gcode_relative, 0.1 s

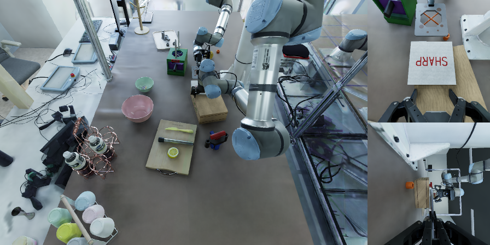R 298 -64 98, -2 100 0, 2 0 100, 6. L 289 244 94, 0 -22 -97, -100 -3 0, 88. Camera 397 1114 1000, 1 -59 -81, -100 -2 1

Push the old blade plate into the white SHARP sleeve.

T1 G91 G1 X0.5 Y-0.2 Z0.1 A0.0 B0.0 C0.0 S0.2
